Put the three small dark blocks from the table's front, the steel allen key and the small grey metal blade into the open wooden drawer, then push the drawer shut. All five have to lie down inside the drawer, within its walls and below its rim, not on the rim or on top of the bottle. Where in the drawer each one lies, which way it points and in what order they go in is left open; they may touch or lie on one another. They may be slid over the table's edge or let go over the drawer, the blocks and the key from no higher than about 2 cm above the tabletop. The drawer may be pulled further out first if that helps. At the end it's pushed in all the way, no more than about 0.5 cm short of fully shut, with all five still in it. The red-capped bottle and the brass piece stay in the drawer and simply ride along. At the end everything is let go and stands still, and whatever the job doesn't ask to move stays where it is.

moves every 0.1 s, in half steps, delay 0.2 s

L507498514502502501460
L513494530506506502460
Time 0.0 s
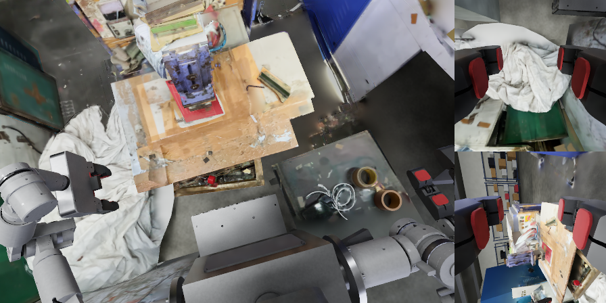C580 R632669267475532591509595469106e682696183 L390746252499600496526496403106e365680216

L523492547510510503460e498468508
L526492557510510503460e499460512
L529490562512512503489
L527490561511512505479
L529490562512512503500
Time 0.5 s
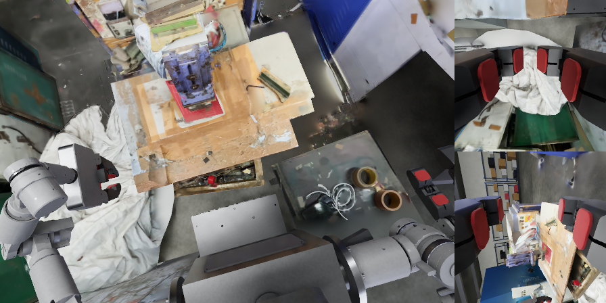C580 R632669267475532591509595469106e682696183 L396745263497600502518503402003e366677218

L527490561512512503500
L527490561512510503500
L529488562512510503500
L529488562511512505500
L527490561511512505500
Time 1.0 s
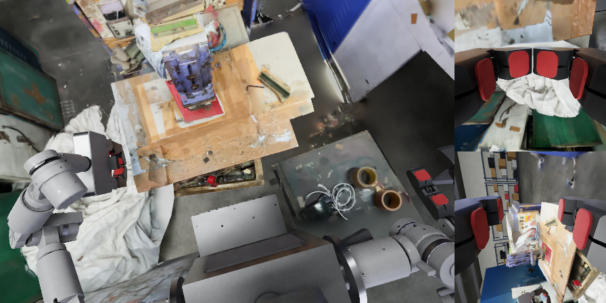C580 R632669267475532591509595469106e682696183 L404743278496599513507513401001e372675225

L528492559510512503500
L527496555510510503500
L525510538508506502500e531528516
L522522520e529540514
L515530506
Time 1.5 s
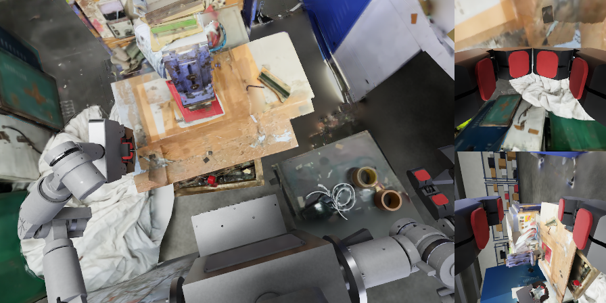C580 R632669267475532591509595469106e682696183 L412742292496598522498521402001e378676229

L514530504
L508516502
hold
L497496503
L497496503
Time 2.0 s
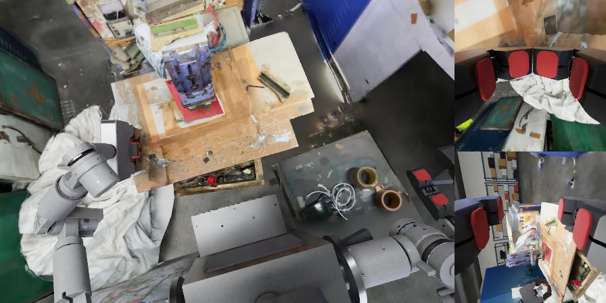C580 R632669267475532591509595469106e682696183 L415749292495598521497521402001e381681231

L497498503
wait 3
L497500505
L495502511
L496504507
L499506502
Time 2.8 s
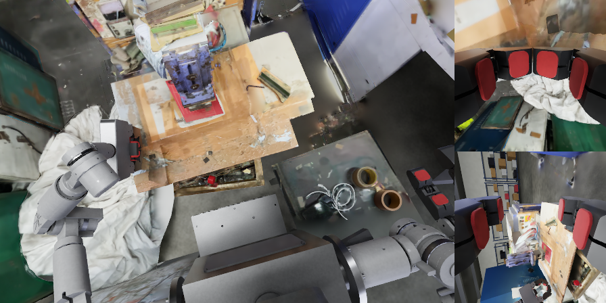C580 R632669267475532591509595469106e682696183 L414748293495598521497521402001e382682231

L500508500e512520501
L500508500e512522501
L500508500
L500508500
L500508500
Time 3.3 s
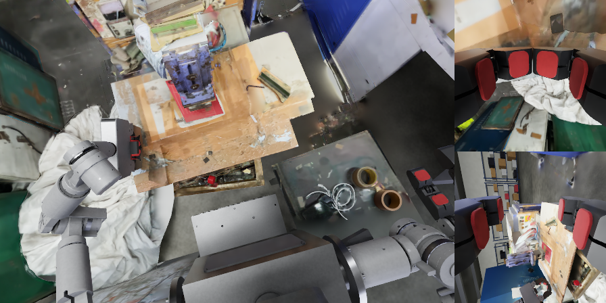C580 R632669267475532591509595469106e682696183 L415750294495598522497522402001e383684231

L500508500
L500508500
L500508500
L500508500
L500506500
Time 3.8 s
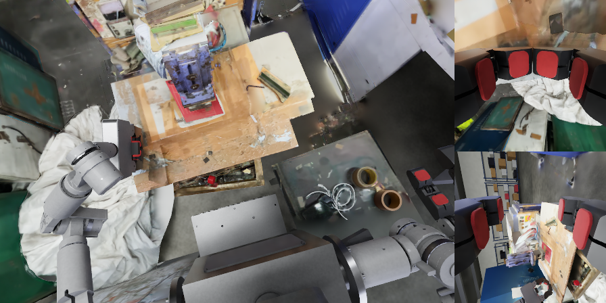C580 R632669267475532591509595469106e682696183 L415752294495598521497521402001e383686230

L500506500e508514500
L499508502e508516500
L500510500
L500508500
L500506500
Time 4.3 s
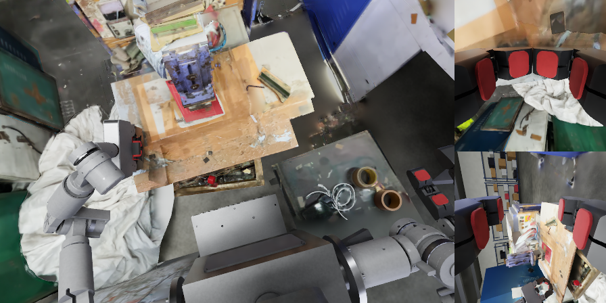C580 R632669267475532591509595469106e682696183 L415754294495597522497522402001e384688230

L500508500
L500508500
L500508500
L500510500
L501510498
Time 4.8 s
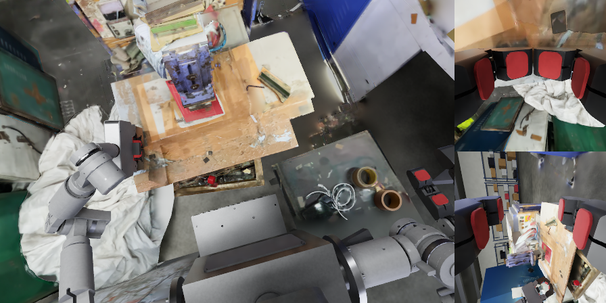C580 R632669267475532591509595469106e682696183 L415755295495597522497522403000e384689230

L500500500
L500500500
hold
hold
hold
